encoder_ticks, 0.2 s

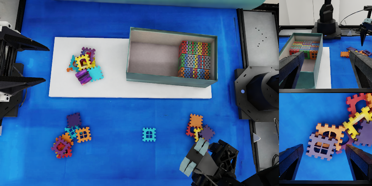R joints 49 10 27 -16 61 90, -214 -219 59, 24 10 -96, 83 -54 15, 58. L joints -1 -56 71 0 -16 -1, -2 188 297, -1 -100 2, -100 1 2, 61. Camera -130 10 655, 20 -5 -98, 1 -100 6
2601,2158,2357,1871,2739,3067,58,2040,1407,2855,2050,1868,2033,61

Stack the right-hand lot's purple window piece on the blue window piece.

2604,2168,2360,1870,2747,3070,58,2040,1407,2855,2050,1868,2033,61
